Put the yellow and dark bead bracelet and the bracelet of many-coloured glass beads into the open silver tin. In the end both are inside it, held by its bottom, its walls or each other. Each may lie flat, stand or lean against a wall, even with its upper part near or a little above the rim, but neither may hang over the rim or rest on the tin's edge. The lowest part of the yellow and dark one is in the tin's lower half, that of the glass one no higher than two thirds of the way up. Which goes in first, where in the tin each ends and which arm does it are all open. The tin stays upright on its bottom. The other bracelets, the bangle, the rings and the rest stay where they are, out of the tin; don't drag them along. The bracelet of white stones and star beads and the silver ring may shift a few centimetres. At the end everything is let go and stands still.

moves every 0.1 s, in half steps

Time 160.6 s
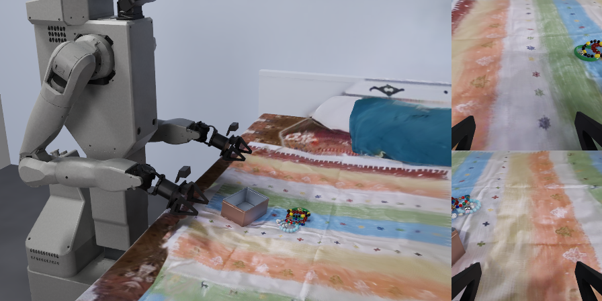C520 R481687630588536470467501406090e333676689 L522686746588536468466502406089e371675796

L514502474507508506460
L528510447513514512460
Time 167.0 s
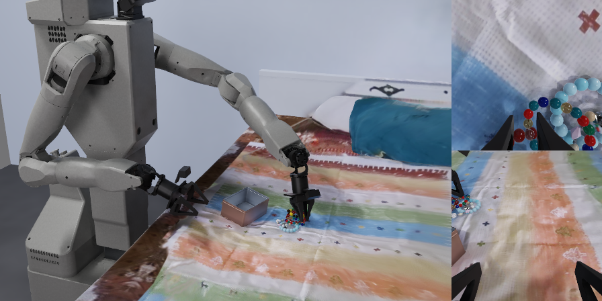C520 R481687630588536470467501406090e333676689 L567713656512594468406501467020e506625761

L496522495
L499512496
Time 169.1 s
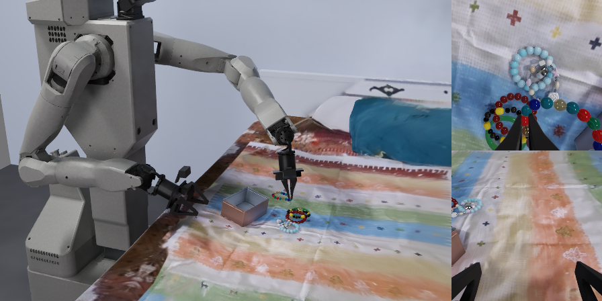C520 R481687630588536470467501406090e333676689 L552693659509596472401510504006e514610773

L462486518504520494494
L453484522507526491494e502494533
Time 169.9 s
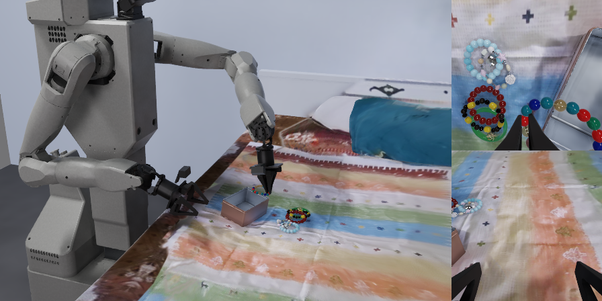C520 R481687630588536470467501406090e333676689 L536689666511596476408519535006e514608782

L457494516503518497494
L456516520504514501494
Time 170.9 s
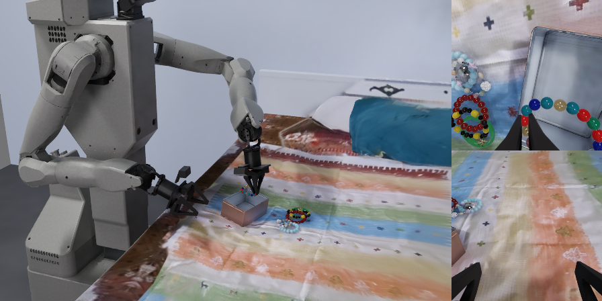C520 R481687630588536470467501406090e333676689 L525694670510597477414520548006e511616787

L495516504
L500506500e492518501
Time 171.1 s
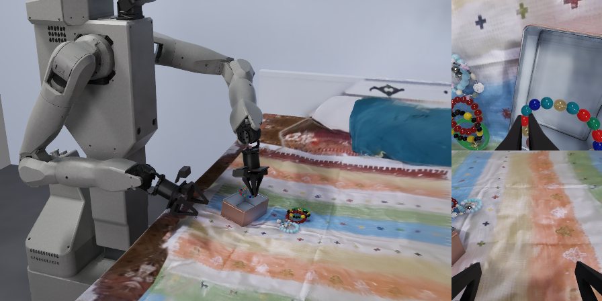C520 R481687630588536470467501406090e333676689 L524695670509597478414519548006e511617788

Le494516502
hold
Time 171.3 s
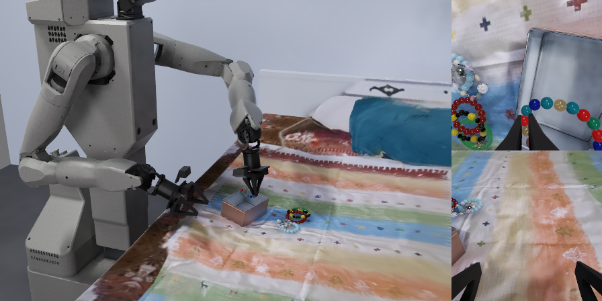C520 R481687630588536470467501406090e333676689 L525695670510597477415520548006e510618788

L498504505
L501502502
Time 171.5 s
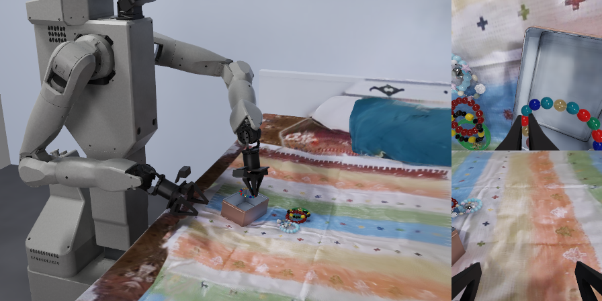C520 R481687630588536470467501406090e333676689 L524695670510597477414520548006e510618788

hold
hold
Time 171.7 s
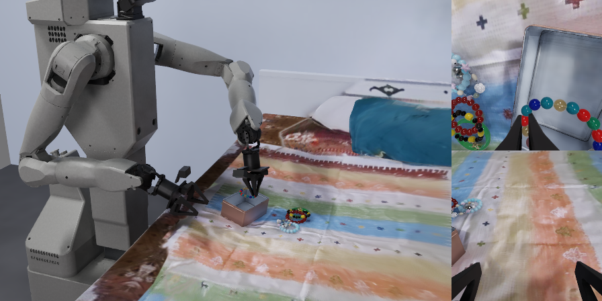C520 R481687630588536470467501406090e333676689 L524695670510597477414520548006e510618788

hold
L499524503
L498546507
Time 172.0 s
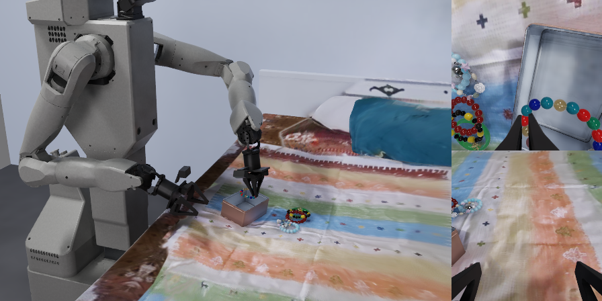C520 R481687630588536470467501406090e333676689 L525697670510597477414520547006e510619788

L495540508
L488540507e482540502
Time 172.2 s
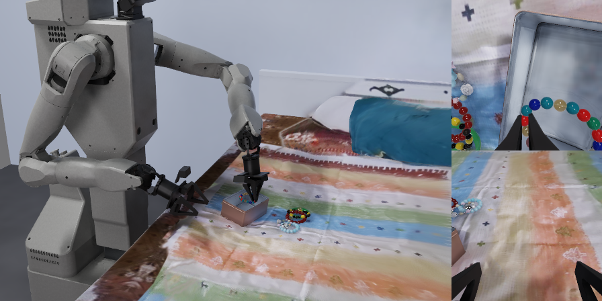C520 R481687630588536470467501406090e333676689 L525702672510597478414519547006e509622788

L494536500e479542501
L490538502
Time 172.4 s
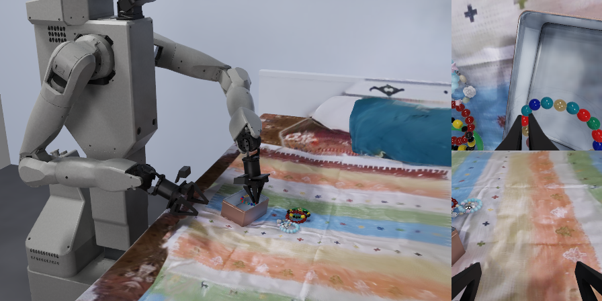C520 R481687630588536470467501406090e333676689 L525704672511597477414521547006e507625789

L488540507
L490526502
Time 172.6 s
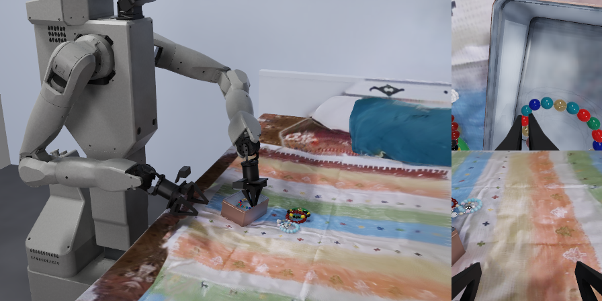C520 R481687630588536470467501406090e333676689 L524708673509597478414519547006e506627789

L495516498
L497512497e487524498
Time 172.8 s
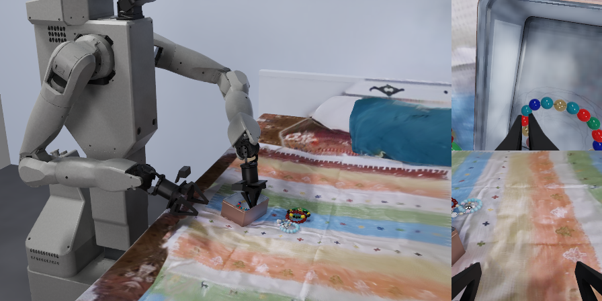C520 R481687630588536470467501406090e333676689 L524709673510597478414519547006e505629789

L497514497e485528499
L490522502
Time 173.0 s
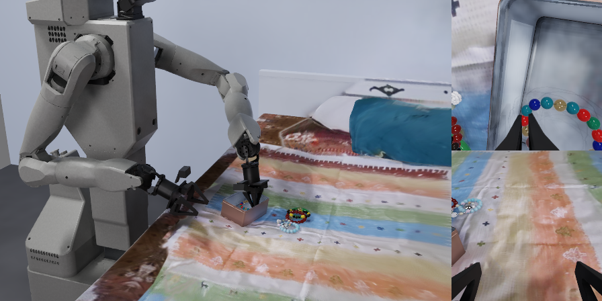C520 R481687630588536470467501406090e333676689 L525710672511597477414521547006e504631789

L486526503
L492516501
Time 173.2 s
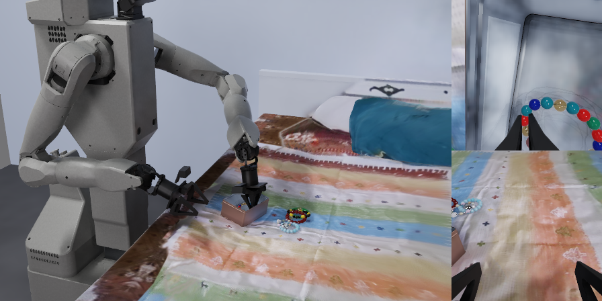C520 R481687630588536470467501406090e333676689 L523712673510597478414519547006e503632789

L495506498500500500514
L497500497500500500514
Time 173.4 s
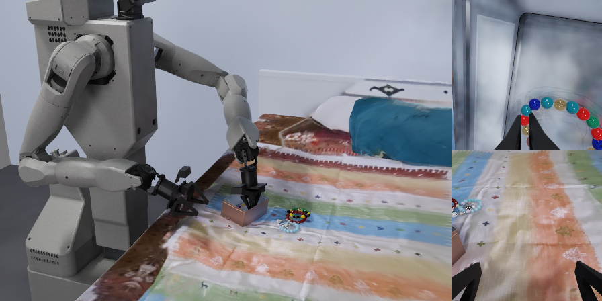C520 R481687630588536470467501406090e333676689 L523713673510597478414519547012e503632789

L499498496500500500512
L499498496
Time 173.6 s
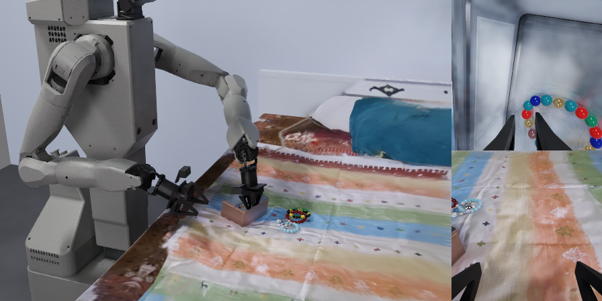C520 R481687630588536470467501406090e333676689 L523713673510597478414519547018e503632789

L499500496
hold
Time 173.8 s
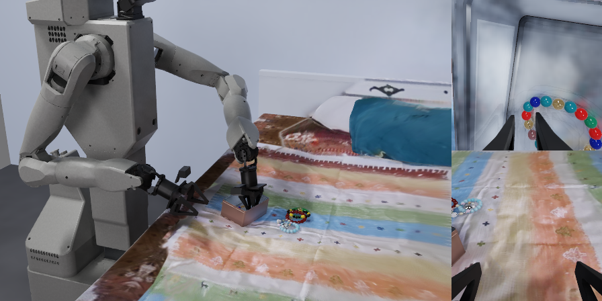C520 R481687630588536470467501406090e333676689 L522713673510597478414519547019e503632789

hold
hold
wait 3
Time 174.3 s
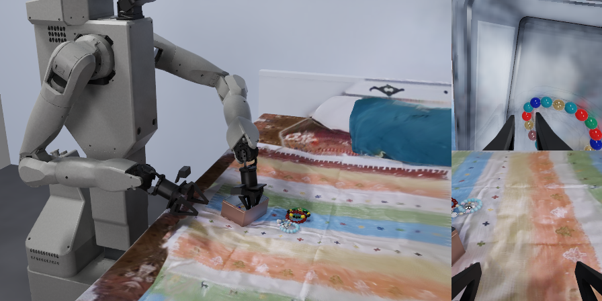C520 R481687630588536470467501406090e333676689 L523713673510597478414519547019e503632789

R528502511501496508460 L503472497495494504500
R554504525501492515460 L509444495490488508500
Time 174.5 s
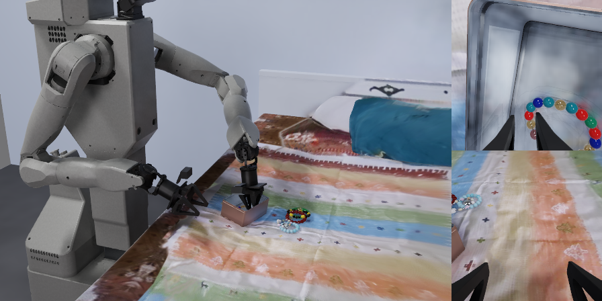C520 R483689631587541471468500405064e335677688 L522710672508597476412518545019e503632789

R549494518501494508460 L507456495491490505500
R550492514500494506466 L512462510493490505500
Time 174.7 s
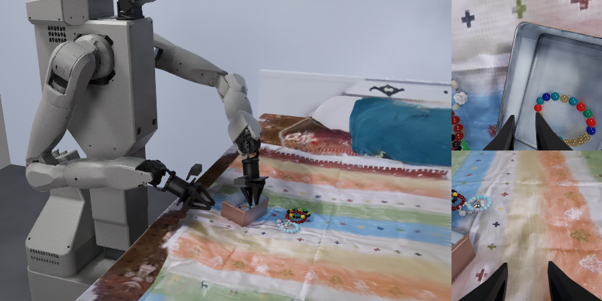C520 R489688634587543474471500404032e341679686 L524704670507596473411519541019e503632791

R554506521501492515482 L508454516492488507500
R567506526501490519495 L509442520488484509500
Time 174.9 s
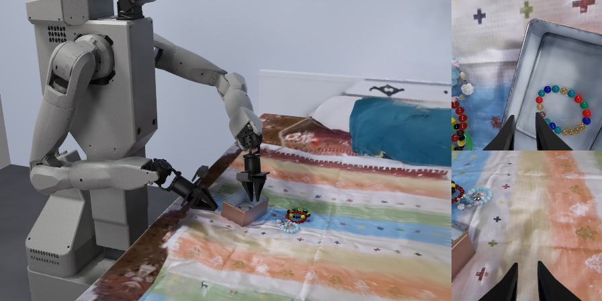C520 R493690636584549476473499404019e346681683 L525699672506595470408517536019e503631794

R551492517501494508500 L509462514493490505500
R549492512500496506500 L506482534493490505540
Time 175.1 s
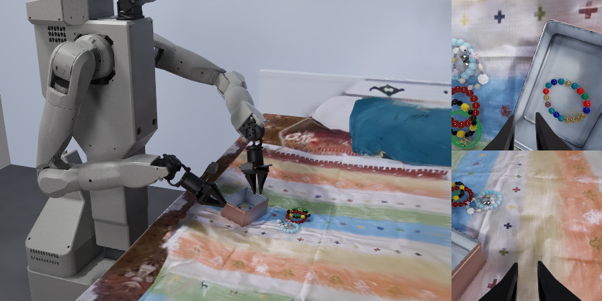C520 R499689638583552478476498403019e352683681 L527694673507594466407518532026e503631797

R555506522501492515500 L505486554492488507540
R570508528501490519500e582514463 L507482570489486510540
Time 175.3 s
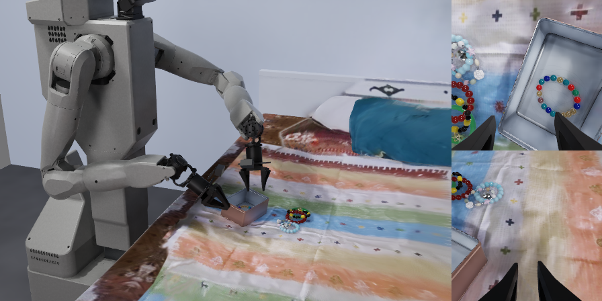C520 R504691641579558481478497402019e358684679 L526692677504593463405515528059e501631802

R554490519501494508500 L514492557493488505536
R550492509499494509500 L512500557493488505524
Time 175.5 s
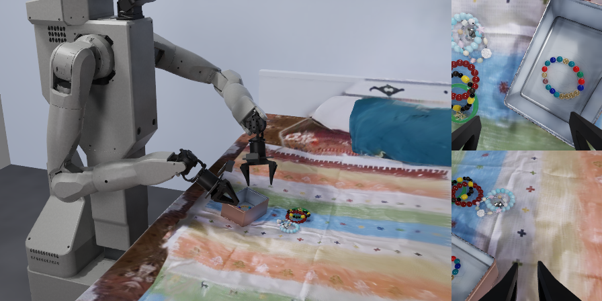C520 R509690643578560483481497402019e365685676 L530690683506592461404516521083e499631809

R554508519501492515500 L504498558490488508510e477494564
R569510526502492518500 L498500569490488512500e471492577
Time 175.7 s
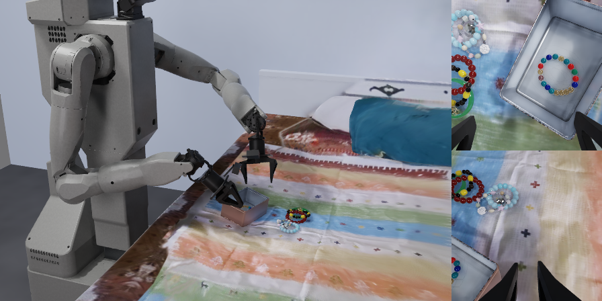C520 R514692646576563486484497401019e369685672 L528689687503590457402512518088e497631814

R550496516500494513500e546466270 L511500558496490506500
R551504505497492520500e568452260 L515500558495488504500
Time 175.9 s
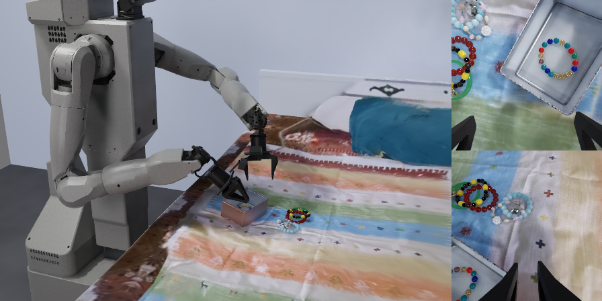C520 R518690649576564489486499401019e373684661 L531689694504590456401511513088e494631821

R564518506495490527500e599438265 L509496560489486506500
R581520511496488531500e631424282 L502496570486486509500
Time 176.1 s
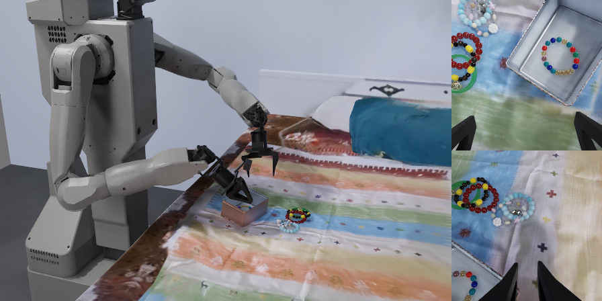C520 R522691650574567490488498401019e377682650 L531687697504587451401509509088e491631825

R569514507497490527500e619426318 L502508559494490507500
R577518506496492529500e633420340 L504508558496490506500e480478550
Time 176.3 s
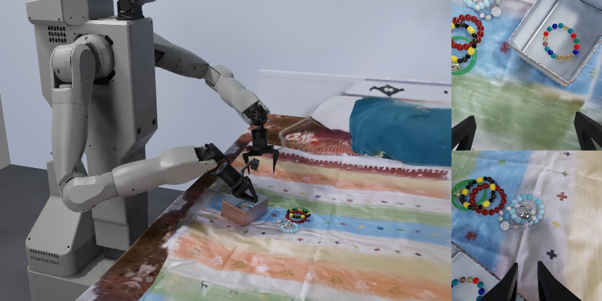C520 R526692653571570493491499400019e384678640 L532688705504586449400507504088e488630832

R586518507496490531500e649412360 L505496556490488508500e477476553
R597520509495490534500e663404376 L509488565488486509500
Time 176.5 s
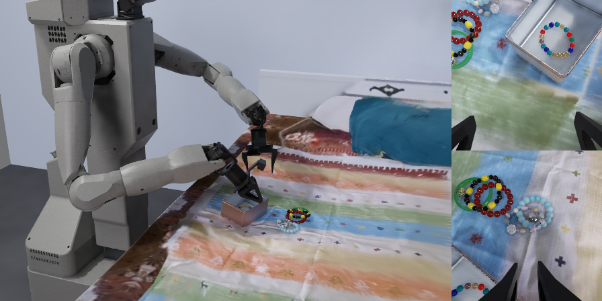C520 R530693656567574495494499400019e391675633 L532687708502584445400503500088e486628836

R584512501495492527500e642410395 L517490553494490502500
R593512509496490529500e653404412 L506506545497492503500
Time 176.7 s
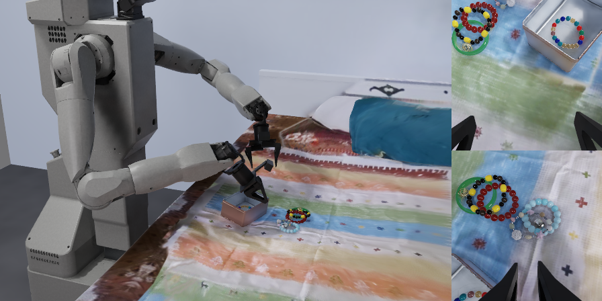C520 R535695658563577497496499400019e398671628 L535685714506583444400504496088e484626840

R602514512496490529500e664396425 L498504535494494507500
R612514514496488531500e675386438 L497500537494492507500
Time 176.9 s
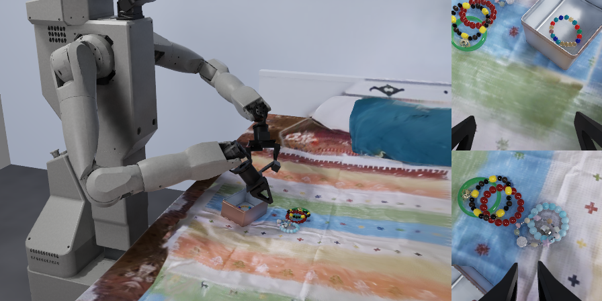C520 R539696660559580498499499400019e406667625 L534686716504581442400500494088e482625843

R597508509497492527500e652392444 L501500532497494503500
R602512510497490527500e655392463 L502500518
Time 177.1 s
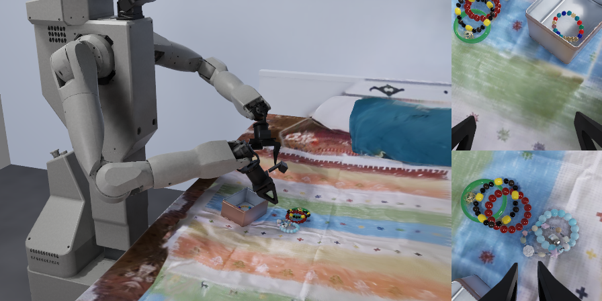C520 R544698662555584500502499400019e413662622 L535686720505581442400500491088e481624845

R605512508499490526500e655390475 L499502503
R603512507498492524500e648392486 L497500497e506490500
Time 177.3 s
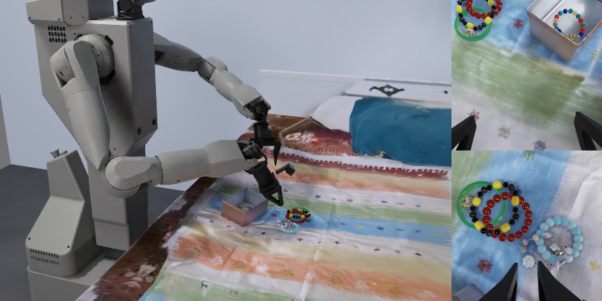C520 R548700662550586501504499400019e421657620 L535686720505581442400500491088e481624845

R595510510499492522500e637398495 L497500497e507488502
R581502511500494517500e616408498
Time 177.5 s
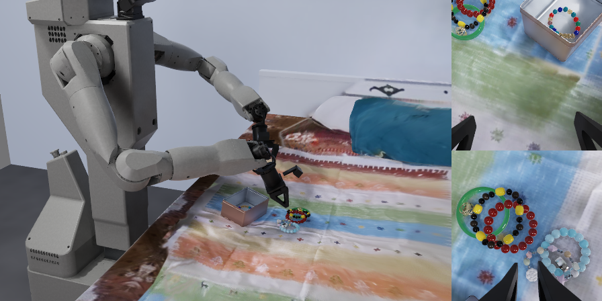C520 R553702664546589502506499400019e429651620 L534687720504581442400499492088e481623845

R569504502498496511500e593420498 L506492500
R556502495e569434496
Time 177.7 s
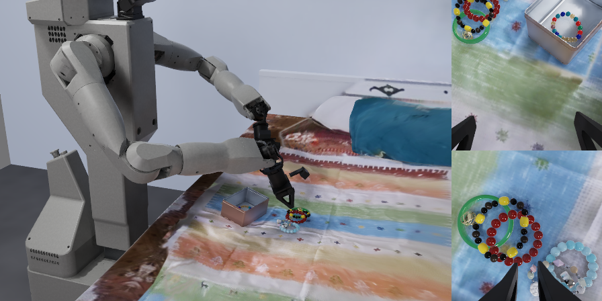C520 R558704665542591503508500400019e436645620 L535686719505581441400500492088e481623845

R541500491e547450495 L496502501
R527498492 L496504501
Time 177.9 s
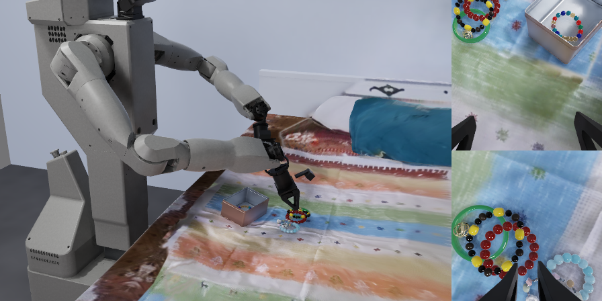C520 R561704664542591502508498400019e440641619 L535686720504581441400499492088e481623845

R515504501
R511510502e519474493
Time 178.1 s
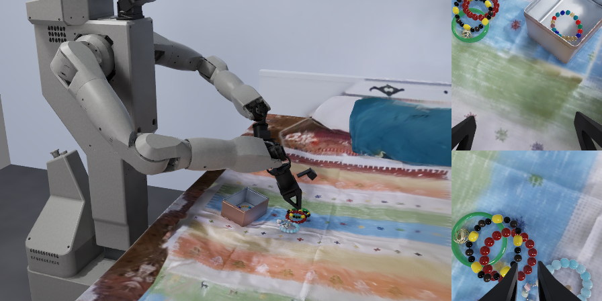C520 R562705664542591502507499400019e441640619 L535686720504581441400499492088e481623845

R508514505e523466492 Le506488500
R513500500 Le507488502
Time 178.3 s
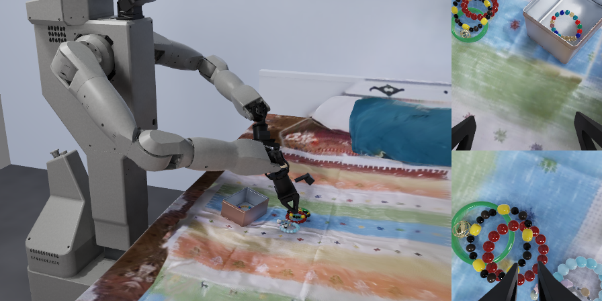C520 R561708666540592503508500400019e443637619 L534687720504581442400499492088e482622845

R518484491 L503496501
R509490497e507488495 L504496499
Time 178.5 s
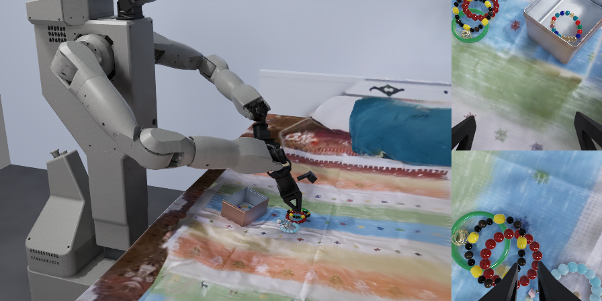C520 R563706665542591503508499400019e444636619 L535686719505581441400499491088e482622845

R503498501e505490496
L496506501
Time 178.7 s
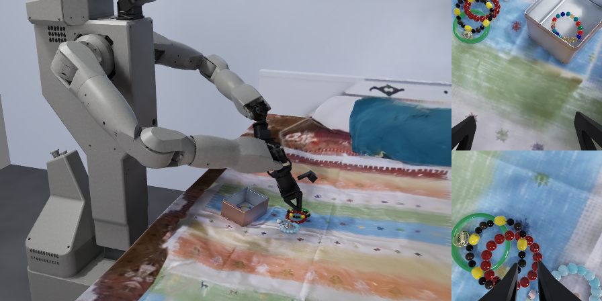C520 R563706665542591502508499400019e444635618 L535686719504581441400499492088e482621845

R504496499
R502498499
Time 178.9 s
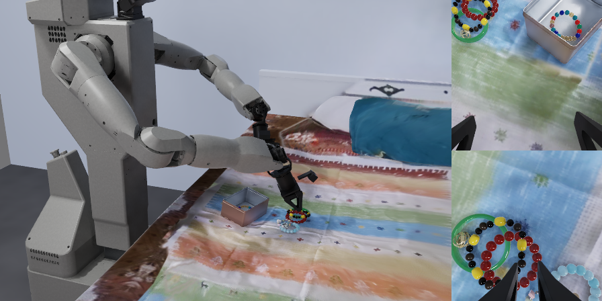C520 R563706665542591502508499400019e444635618 L534686719504581441400499492088e482621845

hold
hold
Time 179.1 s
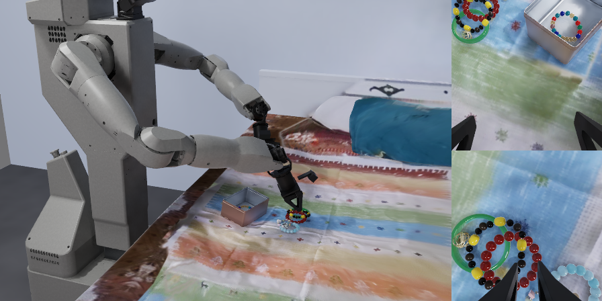C520 R564706665542591502508499400019e444635618 L535686719504581441400499492088e482621845

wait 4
R501516504500502506500
R502526510500504513500
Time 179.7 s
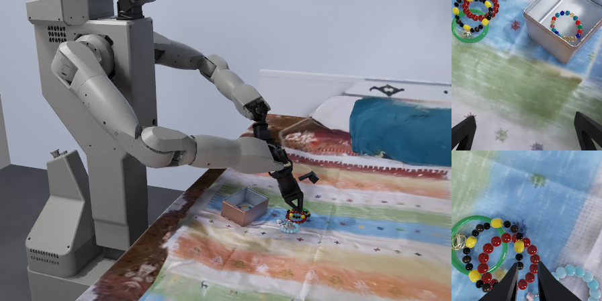C520 R564707663540592502506499400019e445635620 L535686719504581441400499492088e482621845

R501528515498504513500
R499522522500502511500e530478517
